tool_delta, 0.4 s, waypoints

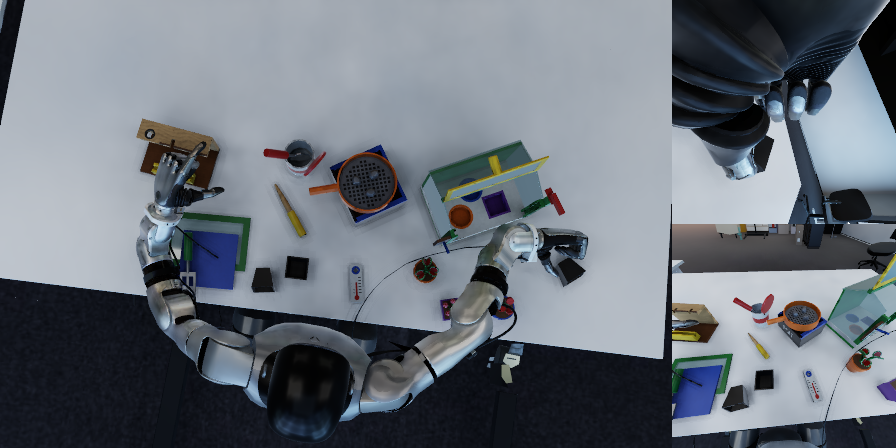R 456 1410 126, 43 53 -73, -83 -8 -55, 51, tips -15 -65 136, -16 -130 133, 0 -81 80, 14 -82 76, 29 -85 72. L -233 1309 301, 88 18 44, -15 -77 61, 88, tips -18 36 135, -21 148 127, -1 80 80, 14 84 74, 31 84 74. Camera 1461, 0 99 15, 100 0 0

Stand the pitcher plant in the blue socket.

R501499498501500500505t500500500i500500500 L500500500500500500500
